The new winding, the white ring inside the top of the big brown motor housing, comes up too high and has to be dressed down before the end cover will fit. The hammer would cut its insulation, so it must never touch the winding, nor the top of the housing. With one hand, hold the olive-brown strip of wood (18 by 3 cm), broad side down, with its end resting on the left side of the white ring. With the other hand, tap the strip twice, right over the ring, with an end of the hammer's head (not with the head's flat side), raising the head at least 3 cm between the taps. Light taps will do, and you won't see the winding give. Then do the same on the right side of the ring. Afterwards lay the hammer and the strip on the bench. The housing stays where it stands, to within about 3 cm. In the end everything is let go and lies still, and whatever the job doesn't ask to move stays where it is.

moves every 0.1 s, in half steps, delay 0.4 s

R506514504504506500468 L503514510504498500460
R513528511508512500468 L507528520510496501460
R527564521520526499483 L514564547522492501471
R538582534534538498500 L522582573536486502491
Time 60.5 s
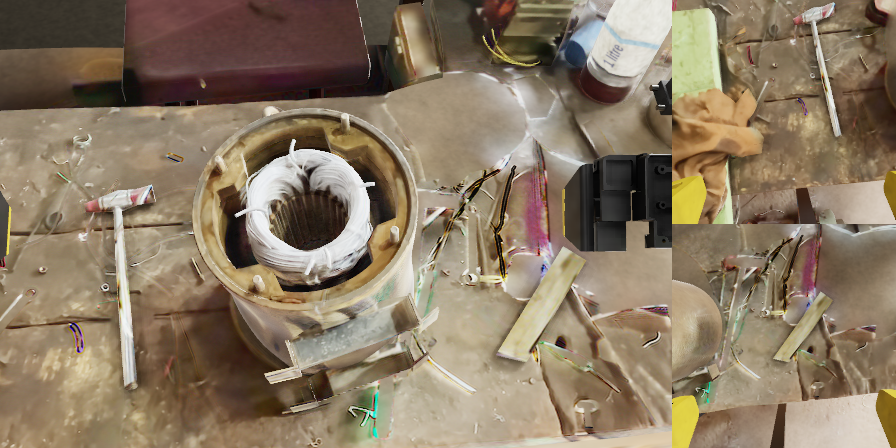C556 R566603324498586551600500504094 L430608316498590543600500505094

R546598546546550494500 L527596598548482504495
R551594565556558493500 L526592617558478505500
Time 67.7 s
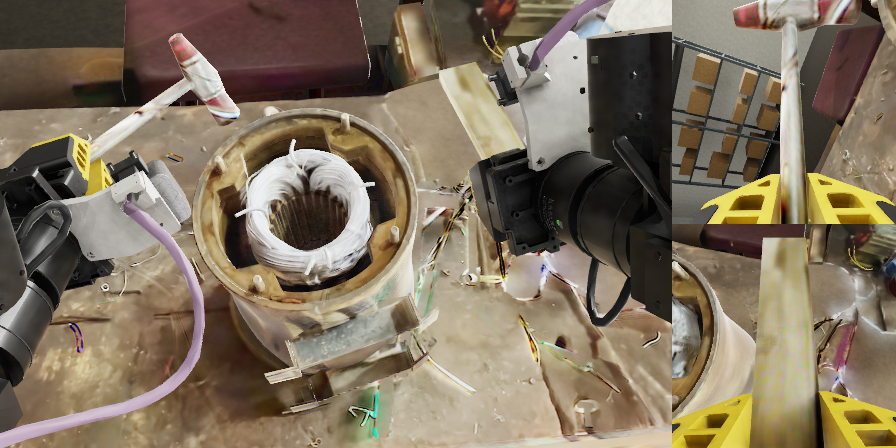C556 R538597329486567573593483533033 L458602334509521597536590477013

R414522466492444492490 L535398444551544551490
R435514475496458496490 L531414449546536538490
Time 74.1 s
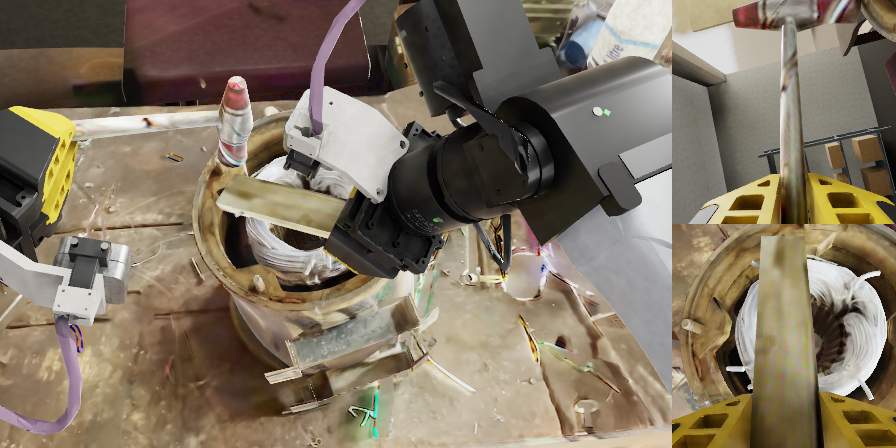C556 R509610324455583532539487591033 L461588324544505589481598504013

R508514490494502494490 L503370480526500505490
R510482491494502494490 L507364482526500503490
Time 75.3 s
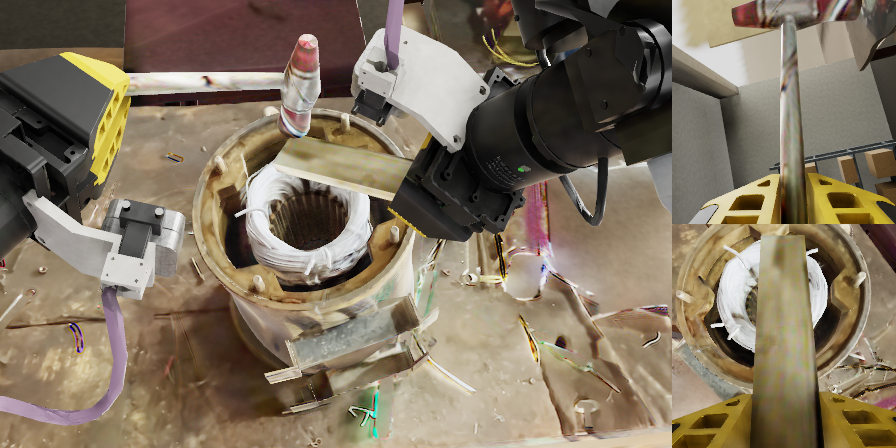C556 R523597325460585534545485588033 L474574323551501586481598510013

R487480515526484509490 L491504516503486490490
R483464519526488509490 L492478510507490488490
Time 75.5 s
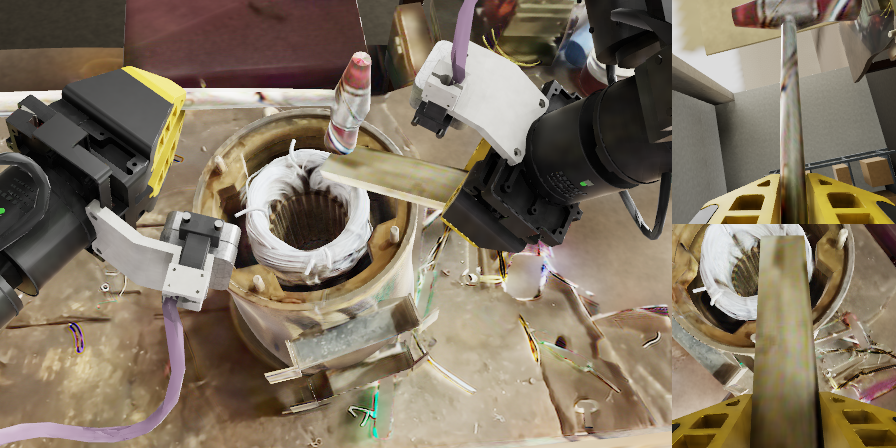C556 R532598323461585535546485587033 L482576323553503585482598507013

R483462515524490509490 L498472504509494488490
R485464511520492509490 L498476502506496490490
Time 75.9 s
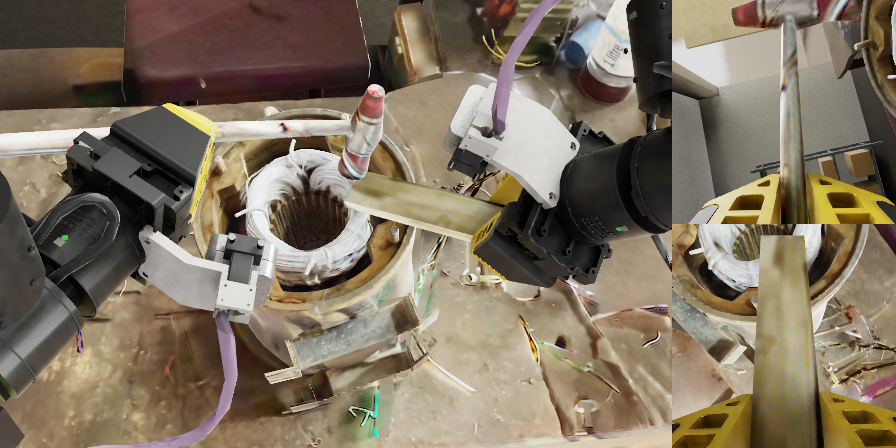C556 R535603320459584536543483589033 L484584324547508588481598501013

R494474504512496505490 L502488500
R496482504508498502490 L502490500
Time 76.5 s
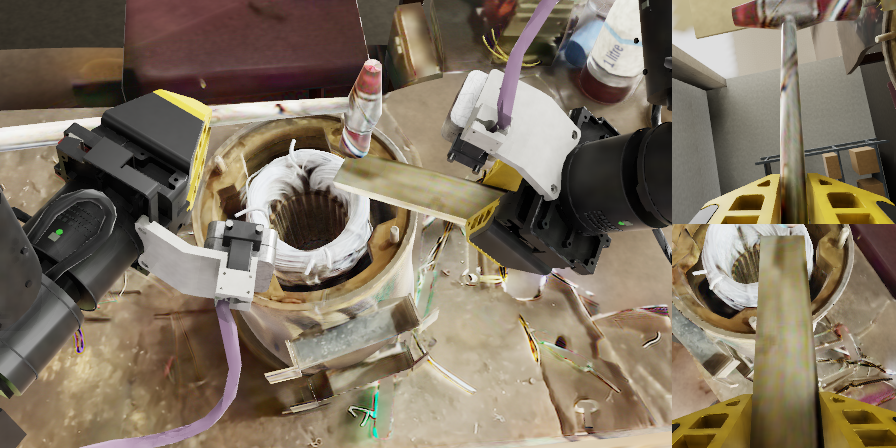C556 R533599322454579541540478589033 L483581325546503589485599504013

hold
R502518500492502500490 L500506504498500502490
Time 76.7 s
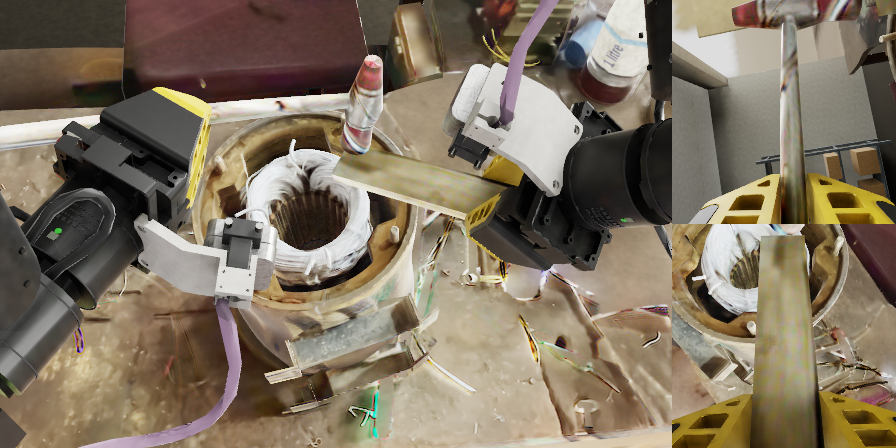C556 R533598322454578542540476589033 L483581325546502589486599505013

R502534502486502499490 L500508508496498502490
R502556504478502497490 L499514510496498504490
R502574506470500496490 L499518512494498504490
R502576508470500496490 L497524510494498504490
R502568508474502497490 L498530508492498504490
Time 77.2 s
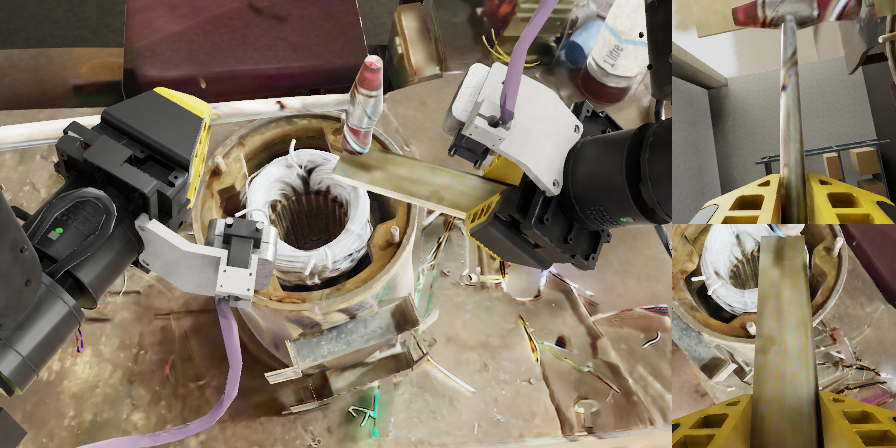C556 R533598322454578542540476589033 L483581325546503589486599504013

R502548502482502499490 L498544506490498505490
R502532500486502497490 L500560508488498507490
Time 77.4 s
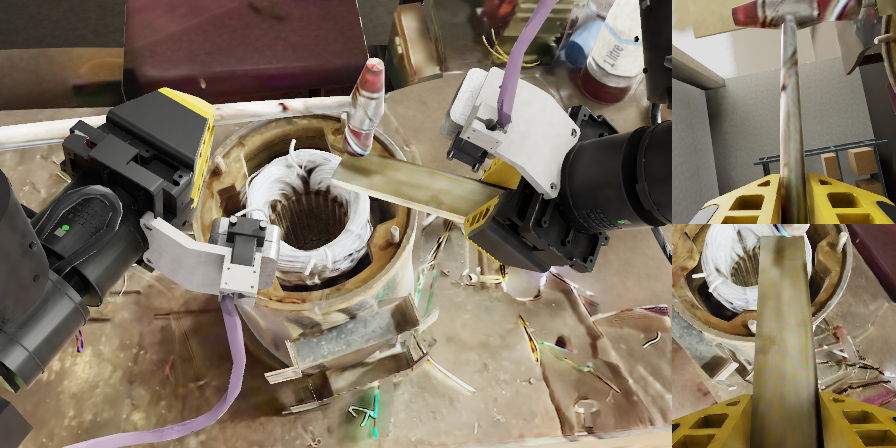C556 R533601322454579539540479589033 L484582326546504589485599503013

R504530496486502497490 L501604514477498513490
R504530496486502497490 L505634520469498516490
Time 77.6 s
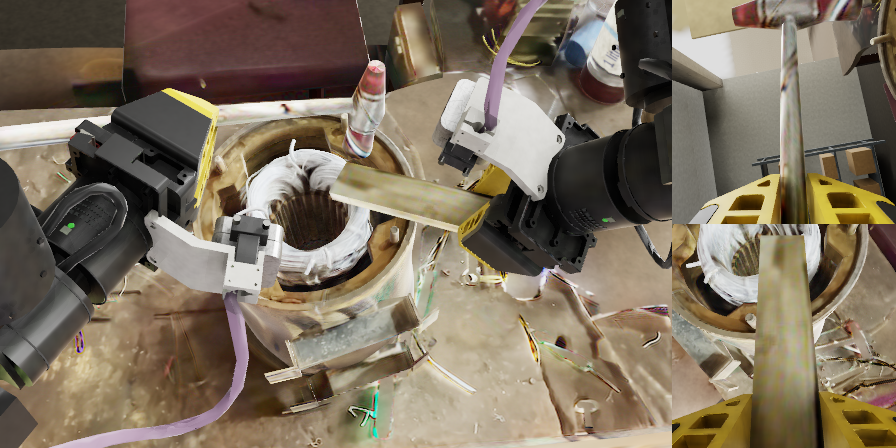C556 R533605323454582534540484590033 L484583326546505589485599502013

R504530496486502497490 L499566510484498509490
R504528496486502497490 L494492498500498502490
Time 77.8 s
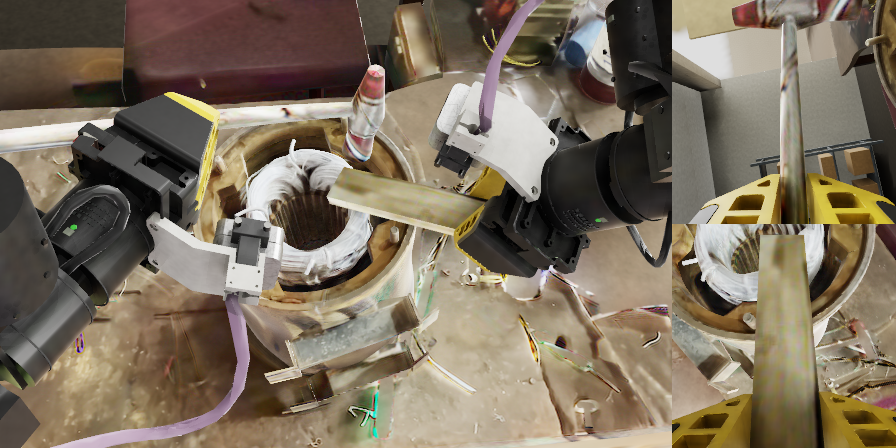C556 R533606324454582534540485591033 L484585327546507589484599501013

R504526496488502497490 L491438488510500499490
R504524494488502497490 L487384481522500493490
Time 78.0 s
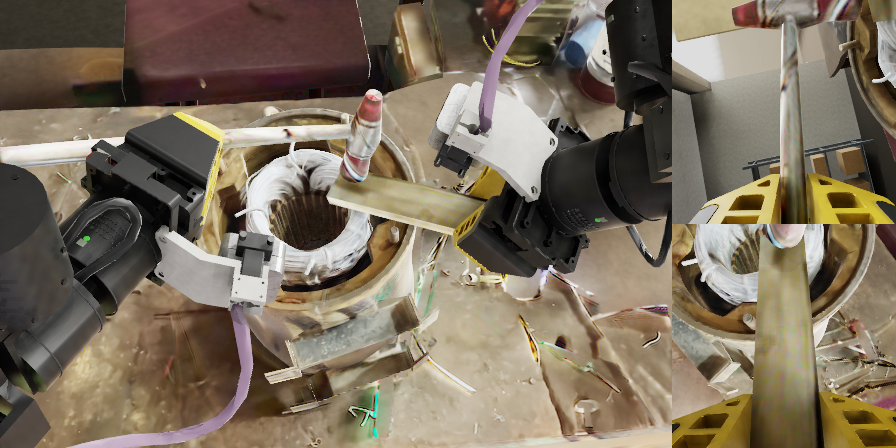C556 R533606324454582534539485591033 L484591327545512589482598496013

R506520494490502495490 L491436488512500497490
R508518492490502495490 L496512496498500504490
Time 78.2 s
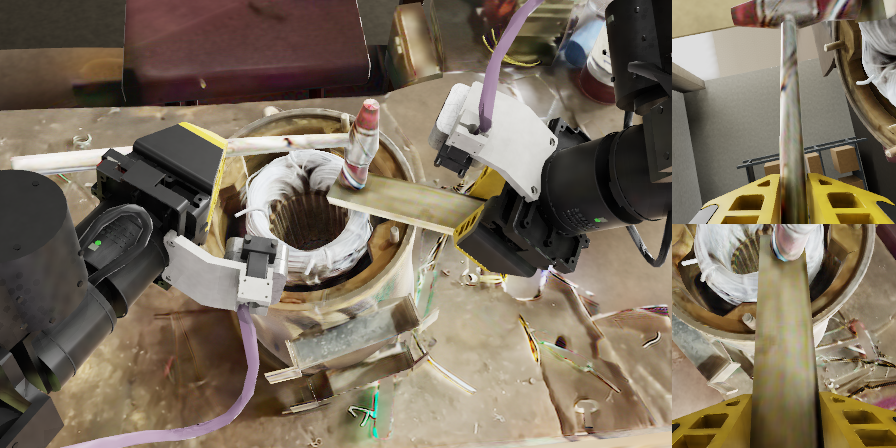C556 R533606324454582534539485591033 L484593328544512589482598495013

R508516492490502495490 L502604508477500515490
R508514492492502496490 L507662518463500522490
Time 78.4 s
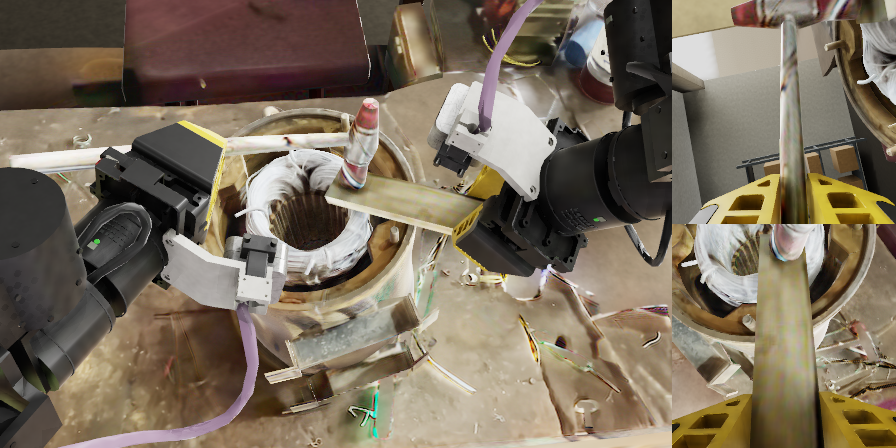C556 R532607324453582533539486591033 L484591328544512589483598496013

R508514492492502494490 L501590510479500515490
R508514492492502494490 L494496496500500504490
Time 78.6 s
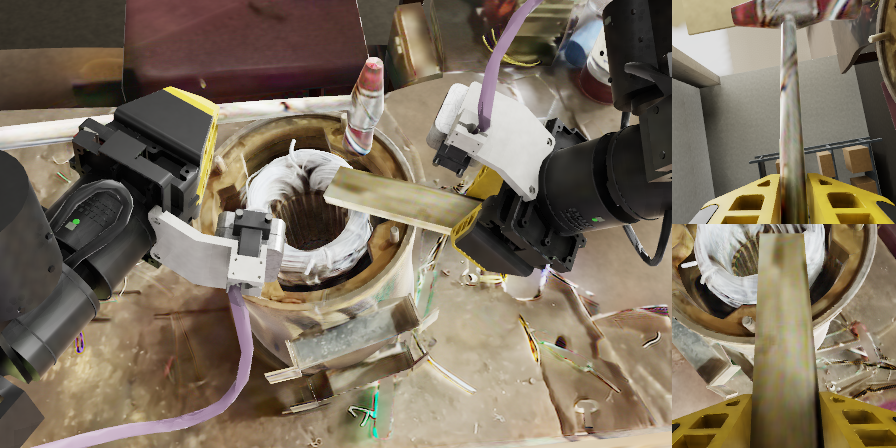C556 R532607324453582533539486591033 L484583327544505589486599502013

R508514492492502494490 L493436484512502501490
R508514492492502494490 L489382477522502495490
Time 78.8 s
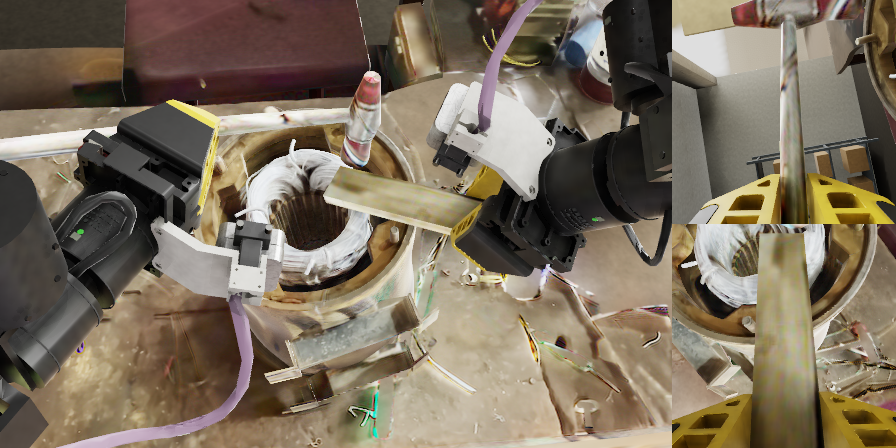C556 R532607324453582533539486591033 L484590328544510589483599498013

R506496492496500504490 L489374479522502495490
R506476492499500512490 L491390482518502495490
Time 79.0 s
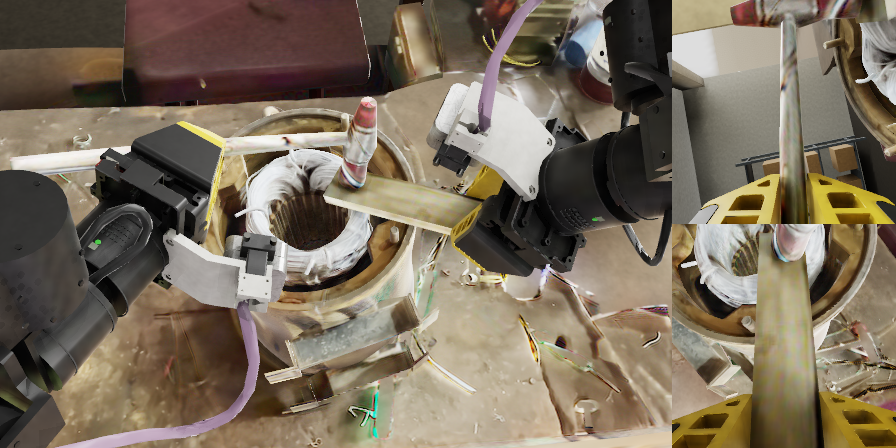C556 R532607324453582533539486591033 L484594329544512589483598495013

R504466494505498520490 L495438488508502500490
R502454494511496523490 L498476492498502506490
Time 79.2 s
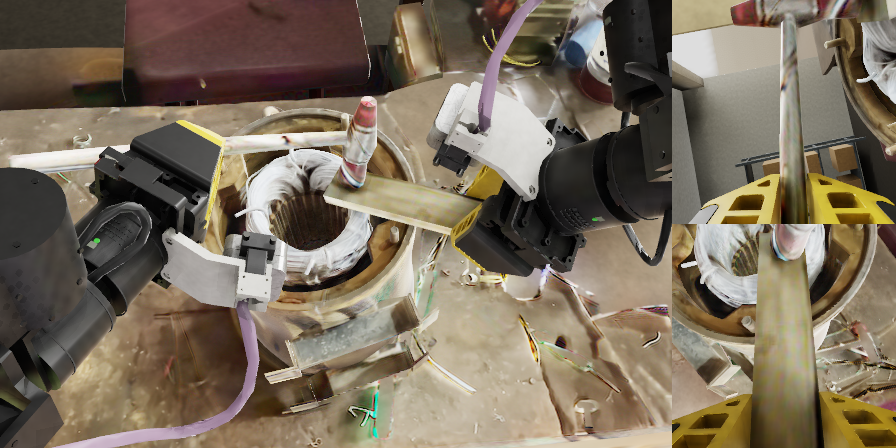C556 R532607324453582533539486591033 L484592329544511589483598496013

R494458496513494519490 L500498496494500508490
R486458497515492517490 L500504498494500508490
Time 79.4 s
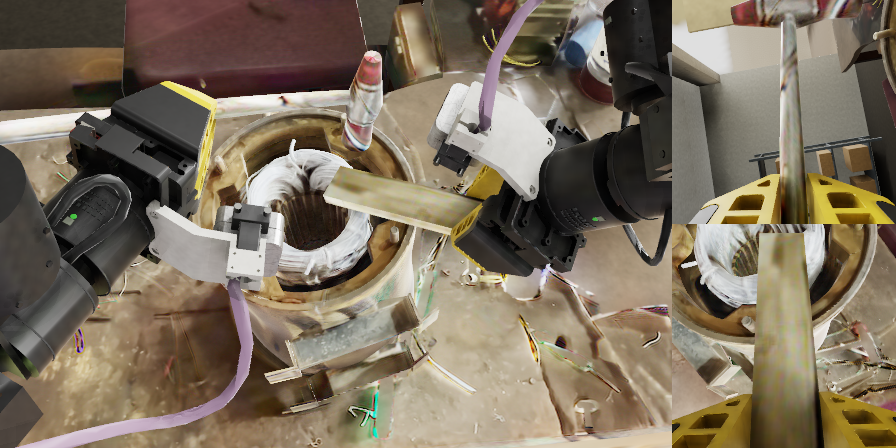C556 R533607324452581532540487591033 L483580328544503590487599503013

R484460499515492513490 L498504498496500508490
R486462499515494511490 L498502498498500506490
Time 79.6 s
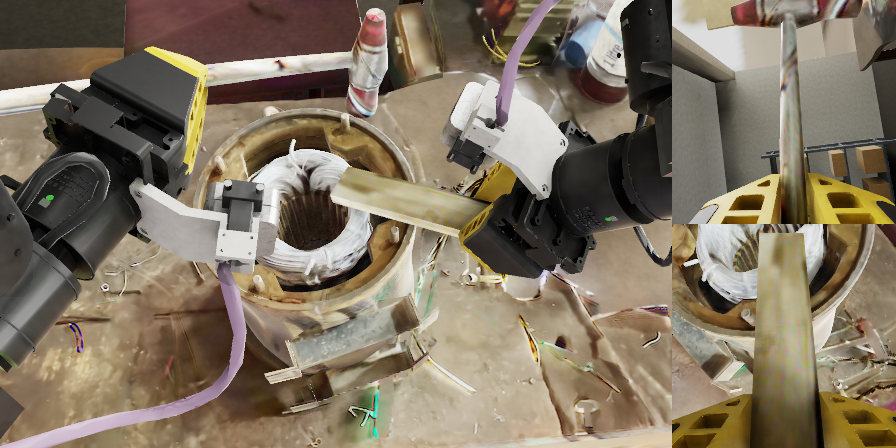C556 R534607324450581531542491590033 L483574327544498590489599507013

R488464499516494509490 L498498496
R488464501516494509490 L498496496
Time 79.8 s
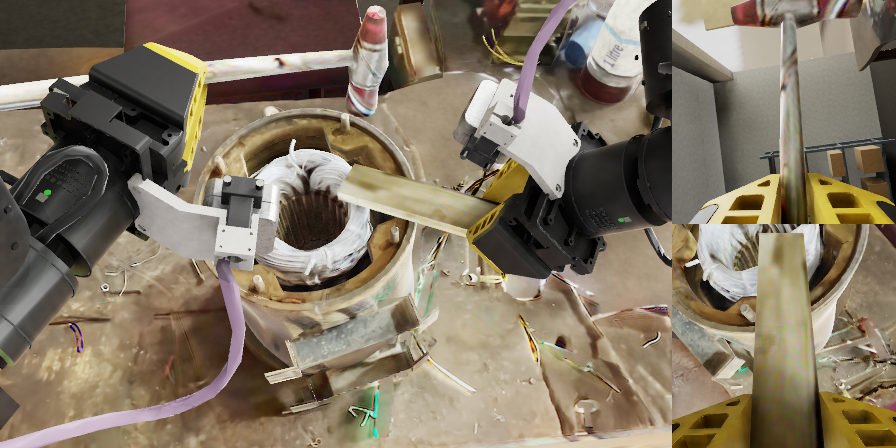C556 R535606323448580531542493590033 L483574327544500590488599506013

R490466501514496507490 L498494496
R494472500512498505490 L498494498
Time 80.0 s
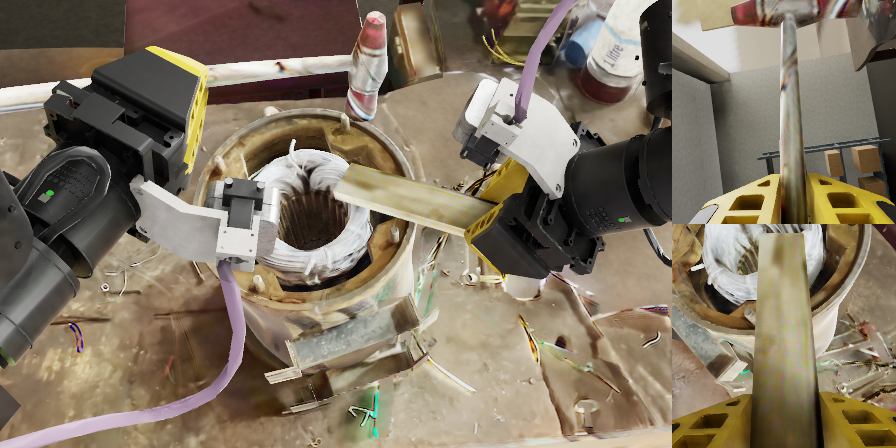C556 R535606323447579531542493591033 L483575327544501590488599505013

R498482500508498502490
R500494502
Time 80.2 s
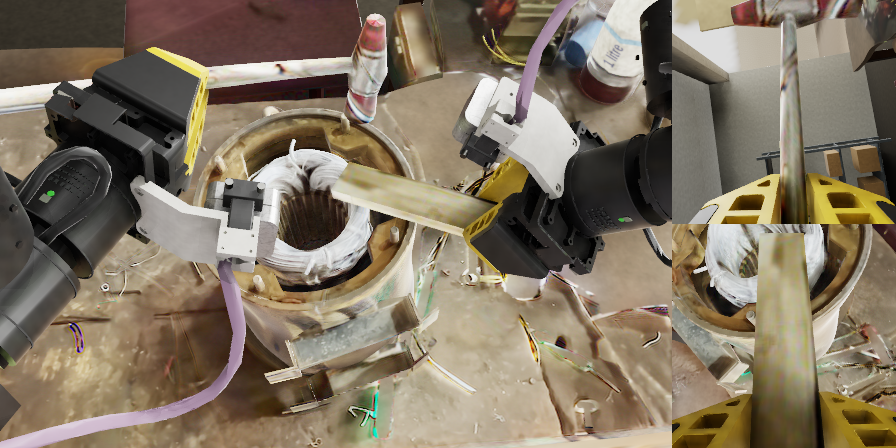C556 R534605323446578531541493591033 L483575327544502590487599504013

hold
R500504504
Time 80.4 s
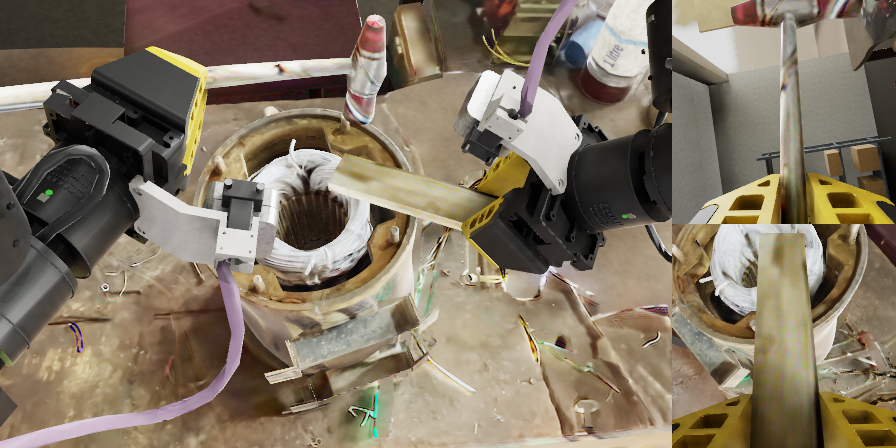C556 R533603323444576532540491591033 L483574326544502590486599505013

R500504502
R500504502
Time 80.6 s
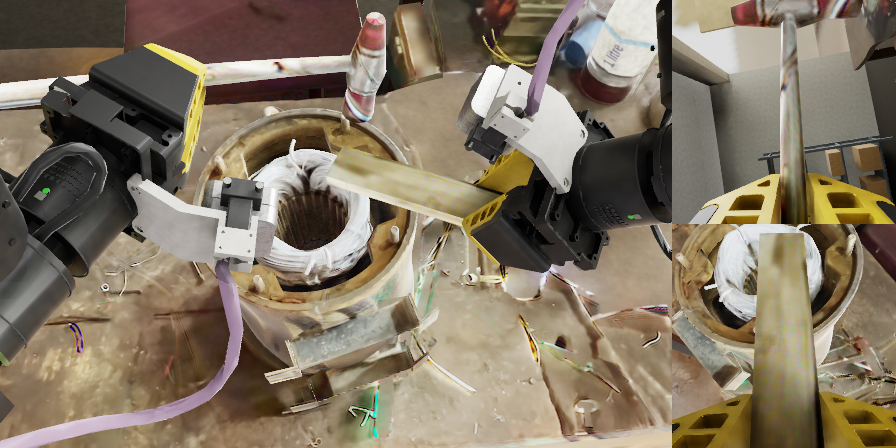C556 R533601323443575534540489591033 L483574326544502590486599505013

R500504502
R500504502
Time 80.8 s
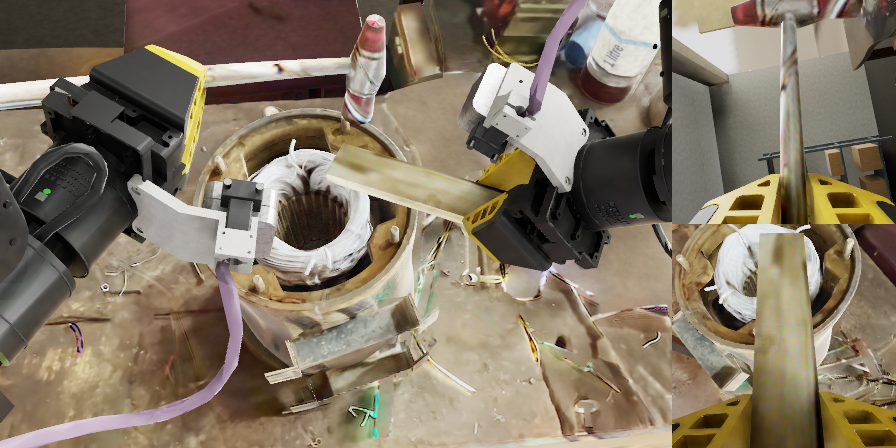C556 R533601323443574534540489591033 L483574326544502590485599505013

R500504502
R502504502
R502504502
R506486504500502500490 L490494507496496494490
R510466505500504500490 L479488513495492488490
R529450512502524504490 L463486524486482467490
R547446512502542506490 L448488531480472451490
R557472513499558510490 L442504535473464439490
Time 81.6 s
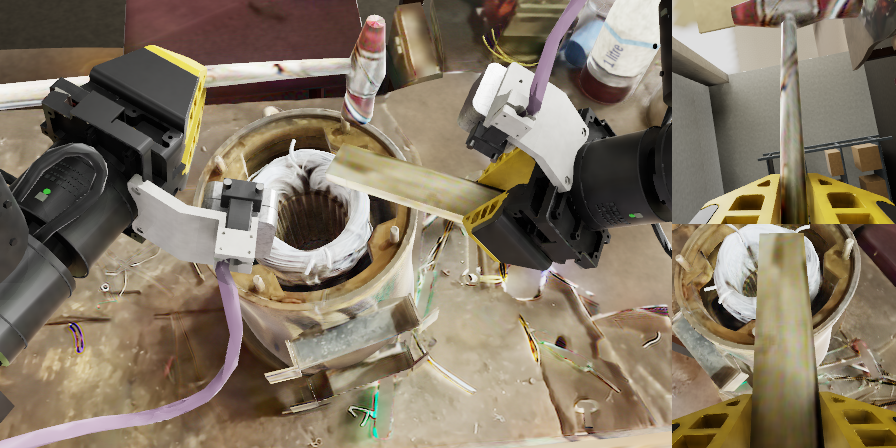C556 R533601323443574534540489591033 L483574326544502590485599505013

R559488513499566512490 L438518537471460432490
R561512515503570512490 L438538537470456428490
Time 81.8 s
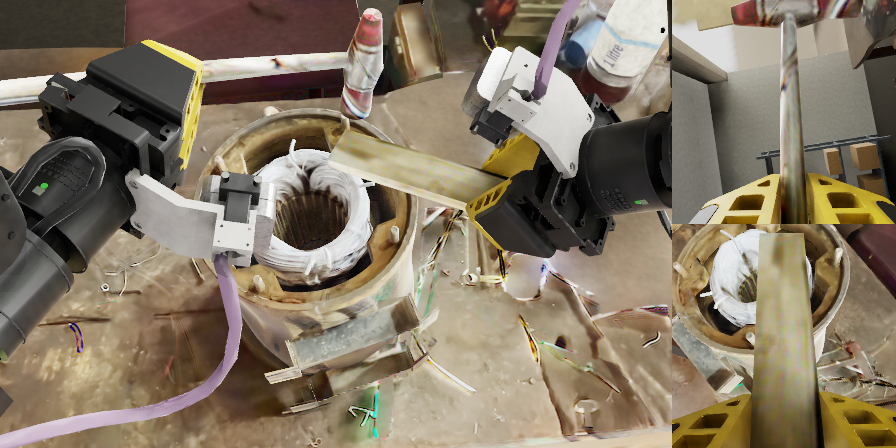C556 R534597325443573537541486590033 L482573327543502590488599503013

R563524521505574510490 L436552537470454428490
R566540531509576510490 L436570535468454426490
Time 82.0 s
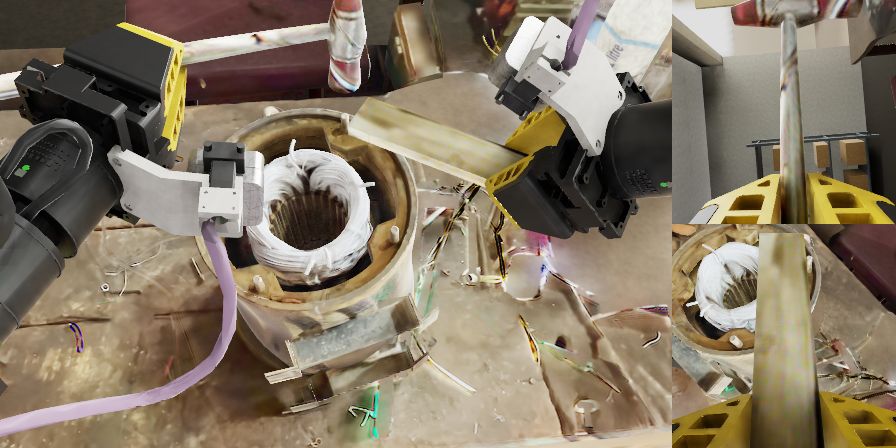C556 R537593327445572543550486586033 L479572330537502593498600499013

R568544540511578511490 L436590535468452428490
R570548542516580509490 L436612535466452428490
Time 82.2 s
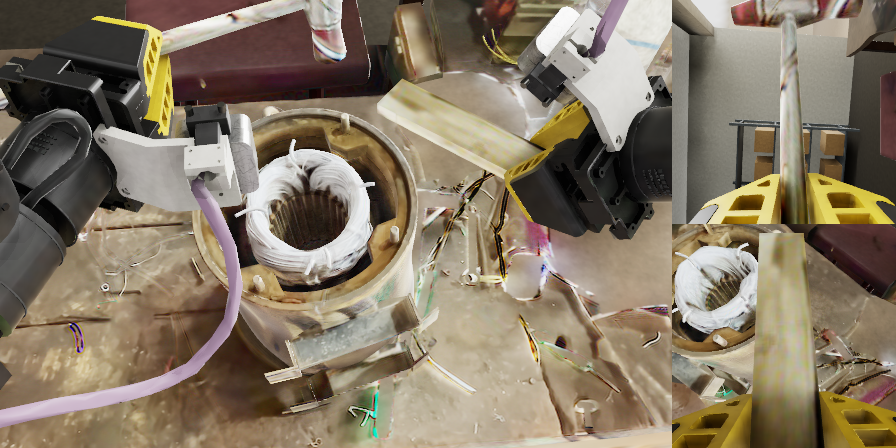C556 R541593327450570551562488577033 L475573332529503596513599493013

R572546544518582509490 L440628533464454430490
R570550544520582509490 L442636531464454430490
